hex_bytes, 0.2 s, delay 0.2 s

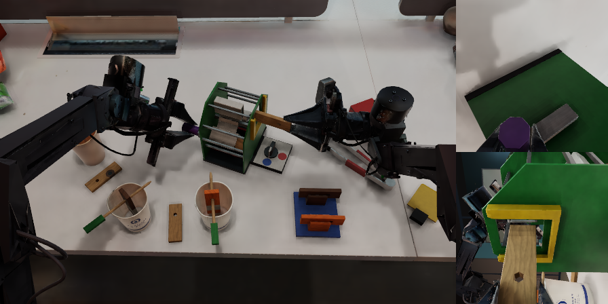R 99 591 474, -100 0 8, 0 100 -1, 25. L -100 629 497, 60 72 33, 31 -60 74, 18. Camera 711, -3 82 57, 100 4 0

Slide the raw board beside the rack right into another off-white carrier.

80180881A7FF7F5802FFF800800800800800800F0F
